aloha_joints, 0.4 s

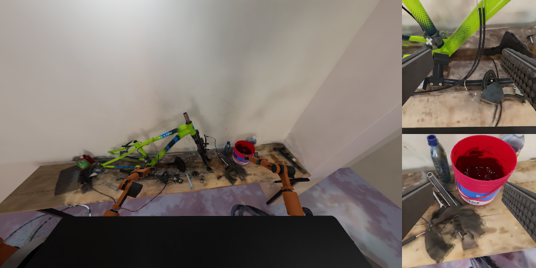R joints 113 -76 -86 -78 17 53 -9, 626 -408 302, 75 -1 -66, -1 -100 1, 72. L joints -81 -89 103 -103 17 46 -20, 562 408 256, 75 3 -65, 2 -100 -3, 73. Torso joints 450. Base. Camera 53 0 1054, 75 -1 -66, 0 -100 1
[-1.406, -1.548, 1.797, -1.790, 0.298, 0.807, -0.343, 1.00, 1.967, -1.333, -1.494, -1.354, 0.300, 0.923, -0.150, 0.99, 0.450, 0.000, 0.000, 0.000]

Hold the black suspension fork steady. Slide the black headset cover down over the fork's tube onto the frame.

[-1.406, -1.548, 1.797, -1.790, 0.298, 0.807, -0.343, 1.00, 1.967, -1.333, -1.494, -1.355, 0.300, 0.923, -0.150, 0.99, 0.450, 0.020, -0.003, 0.000]
